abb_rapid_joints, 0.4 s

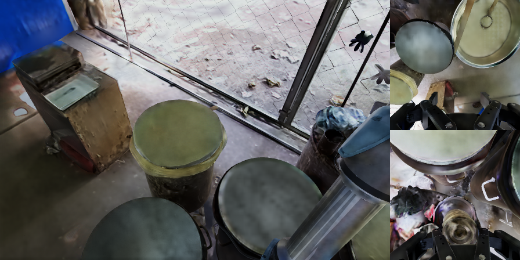R joints 11 -68 98 -120 -90 -45, 242 -804 99, 0 0 -100, 56 83 0, 59. L joints 71 -125 111 -104 -81 -16, 386 294 426, 49 0 -87, 1 100 1, 87. Camera 160 58 895, 54 -38 -75, -58 -82 0
T_ROB_R: MoveAbsJ [10.9,-68.0,97.8,-119.8,-90.0,-45.0], vmax, fine, tool0;
T_ROB_R: g_MoveTo 59.4;
T_ROB_L: MoveAbsJ [71.4,-125.2,110.8,-103.7,-80.7,-15.9], vmax, fine, tool0;
T_ROB_L: g_MoveTo 87.5;

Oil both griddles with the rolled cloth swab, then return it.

T_ROB_R: MoveAbsJ [10.9,-66.6,99.2,-122.7,-90.0,-45.1], vmax, fine, tool0;
T_ROB_R: g_MoveTo 18.7;
T_ROB_L: g_MoveTo 87.6;
